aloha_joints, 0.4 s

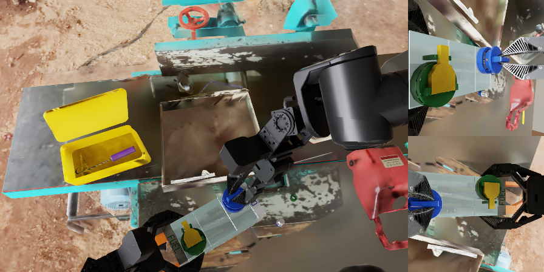R joints 81 -114 -77 -137 -54 51 33, 322 -124 111, -2 42 -91, 100 2 -1, 11. L joints -9 46 -39 -121 16 24 -46, 303 -21 31, 1 -87 -50, -100 -1 0, 86. Camera 173 34 757, 42 -23 -88, -48 -88 0
[-0.157, 0.807, -0.672, -2.116, 0.281, 0.414, -0.801, 0.91, 1.416, -1.986, -1.337, -2.383, -0.950, 0.891, 0.582, 0.12]

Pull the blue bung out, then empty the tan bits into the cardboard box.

[-0.157, 0.807, -0.672, -2.116, 0.281, 0.414, -0.801, 0.48, 1.373, -1.977, -1.367, -2.399, -0.986, 0.920, 0.605, 0.00]
